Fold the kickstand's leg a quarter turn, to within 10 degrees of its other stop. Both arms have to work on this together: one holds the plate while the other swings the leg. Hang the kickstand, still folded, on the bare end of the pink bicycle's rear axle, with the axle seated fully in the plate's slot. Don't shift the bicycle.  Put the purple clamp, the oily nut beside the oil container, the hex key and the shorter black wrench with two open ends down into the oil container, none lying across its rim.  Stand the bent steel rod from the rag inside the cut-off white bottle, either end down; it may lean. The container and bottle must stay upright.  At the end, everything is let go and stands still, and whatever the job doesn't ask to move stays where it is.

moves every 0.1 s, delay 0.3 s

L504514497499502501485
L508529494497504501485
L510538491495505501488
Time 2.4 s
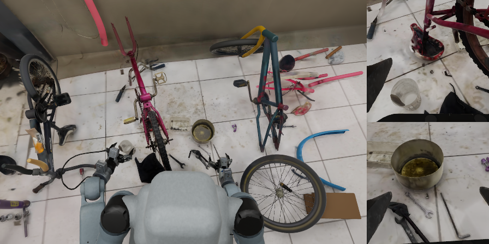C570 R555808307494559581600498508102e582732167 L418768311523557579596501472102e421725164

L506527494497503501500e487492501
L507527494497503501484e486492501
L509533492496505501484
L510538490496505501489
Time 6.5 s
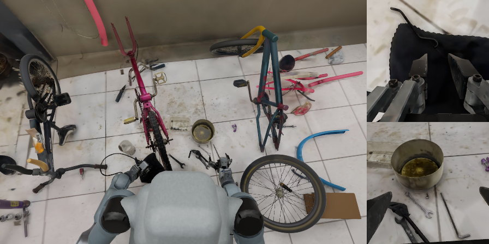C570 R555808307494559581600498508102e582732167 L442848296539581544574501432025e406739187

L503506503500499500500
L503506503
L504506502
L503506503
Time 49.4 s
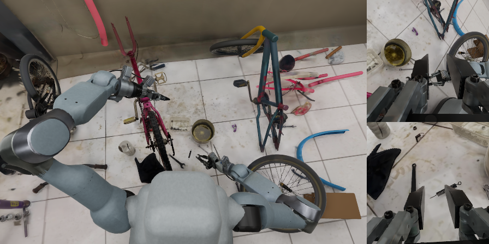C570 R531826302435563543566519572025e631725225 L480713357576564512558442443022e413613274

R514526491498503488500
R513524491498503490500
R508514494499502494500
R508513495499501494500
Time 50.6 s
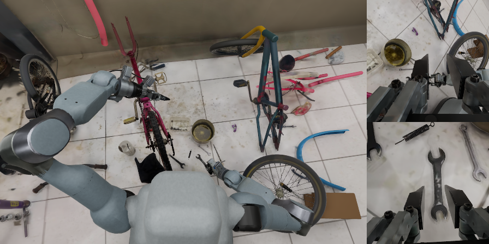C570 R542846295463582543576500565025e627731221 L480713357576564512558442443022e413613274

R503505497
R502503497
R502502498
R501502499
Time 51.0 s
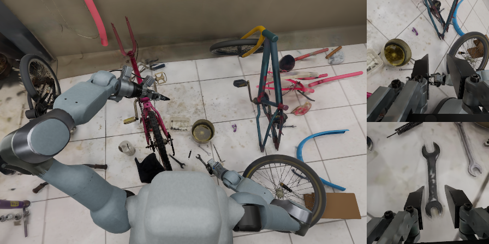C570 R543848295467584544577497564025e627732221 L480713357576564512558442443022e413613274

R501502499
hold
hold
hold
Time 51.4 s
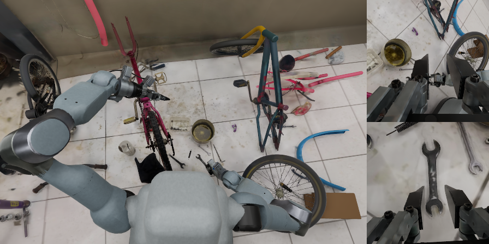C570 R544848295467584544577497564025e626733221 L480713357576564512558442443022e413613274

R494512506
R488524513
R487525514
R492523512
R493521510
R495515506
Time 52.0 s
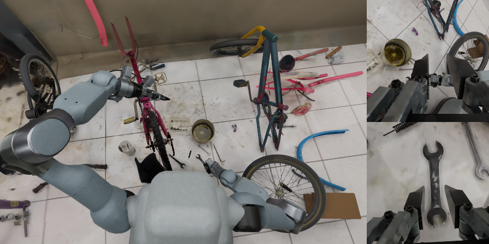C570 R540855298467584544577497564025e621738223 L480713357576564512558442443022e413613274

R498508504
R500503502499500500474
R499500501499500500474
R500500500500500500483
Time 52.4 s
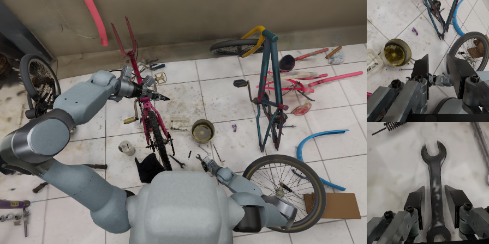C570 R538861301468584544577496564025e617743225 L480713357576564512558442443022e413613274

R500500500500500500487
R500500500500500500487
R500500500500500500487
R499493500
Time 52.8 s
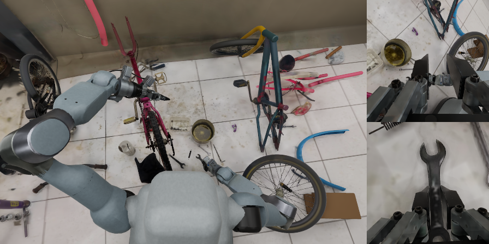C570 R538861301468584543577497564014e617743225 L480713357576564512558442443022e413613274

R500487500
R499465500
R501447502
R497460504
R495483504
R499498500
